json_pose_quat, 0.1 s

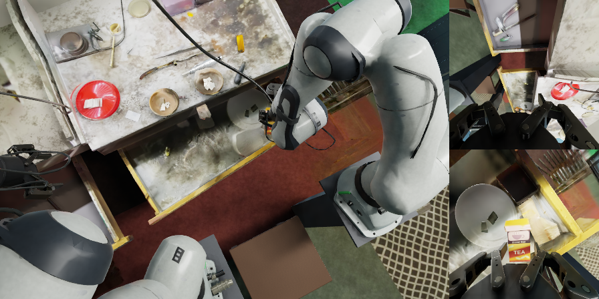R 362 -219 -164, 5 0 -100, -52 -86 -3, 68. L 419 491 168, 1 -41 -91, 100 3 0, 88. Camera 68 143 1021, 23 -11 -97, -44 -90 0
{"right": {"position": [0.362, -0.219, -0.164], "rotation": [0.009, -0.963, 0.268, -0.022], "gripper": 0.068}, "left": {"position": [0.419, 0.491, 0.168], "rotation": [0.150, 0.680, 0.703, -0.144], "gripper": 0.088}}

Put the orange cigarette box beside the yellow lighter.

{"right": {"position": [0.368, -0.218, -0.177], "rotation": [0.016, -0.964, 0.264, -0.028]}, "left": {"gripper": 0.087}}
